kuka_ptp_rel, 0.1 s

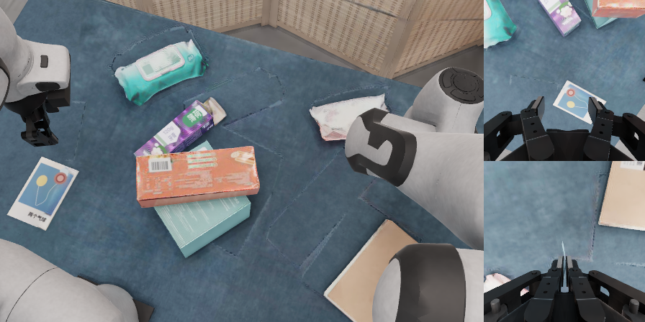R joints 22 10 -13 -140 5 149 62, 481 -185 89, -1 0 -100, -97 23 1, 3. L joints -6 -45 41 -160 32 119 24, 276 432 228, 0 0 -100, -88 -48 -1, 55. Camera 42 -29 1006, 35 14 -93, 37 -93 0

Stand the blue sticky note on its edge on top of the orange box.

R: PTP_REL {A1 0.03, A2 -0.04, A3 -0.04, A4 -0.01, A5 0.06, A6 -0.02, A7 -0.06}
R: GRIP(0.3)
L: GRIP(55.8)
